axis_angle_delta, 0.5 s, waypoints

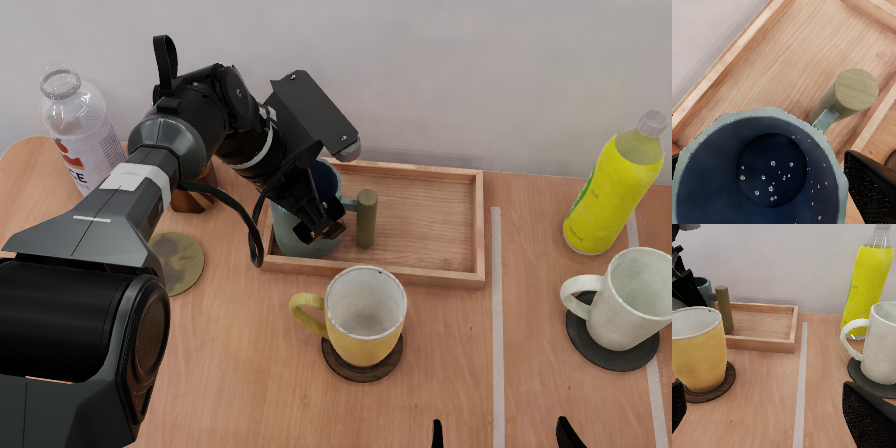R 175 -123 131, 93 14 -34, 15 -99 1, 100. L 431 83 85, 27 -33 -90, -76 -65 1, 99. Camera 2 -6 703, 54 8 -84, 14 -99 0

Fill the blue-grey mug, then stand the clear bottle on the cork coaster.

left position: -2.8 5.6 6.8; rotation: -0.24 -0.37 0.90 28.2; gripper: 10.0
